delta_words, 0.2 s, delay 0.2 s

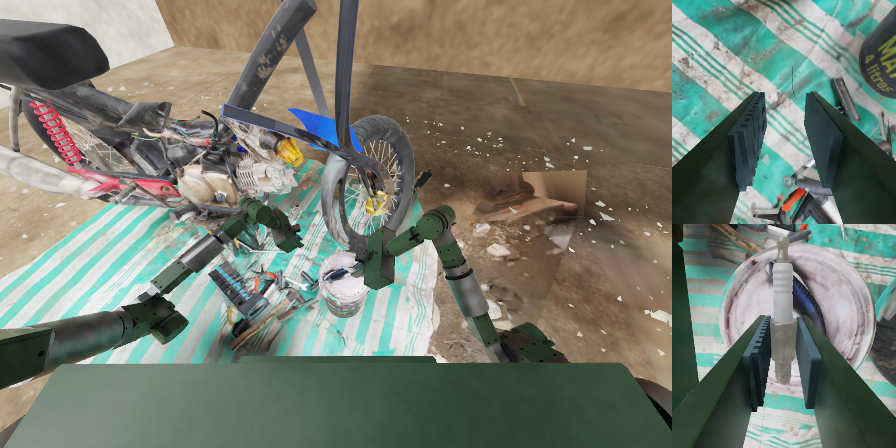R 61 626 331, -48 87 10, 18 -1 98, 17. L -146 740 520, 41 90 17, 36 1 -93, 26. Base. Camera 911, 0 77 64, 100 0 0

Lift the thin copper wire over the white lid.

R right 0 close 17 L right 30 down 81 away 16 tipnear 1 cw 2 tipleft 1 open 1
